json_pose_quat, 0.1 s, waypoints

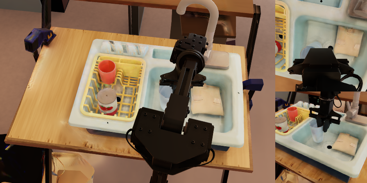R 302 -34 100, -1 10 -99, 16 -98 -11, 6. Camera -160 5 744, 57 7 -82, 12 -99 0
{"arm": {"position": [0.302, -0.034, 0.100], "rotation": [0.053, -0.995, -0.082, 0.003], "gripper": 0.006}}

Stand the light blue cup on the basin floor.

{"arm": {"position": [0.303, -0.039, 0.092], "rotation": [0.054, -0.996, -0.074, -0.002], "gripper": 0.000}}
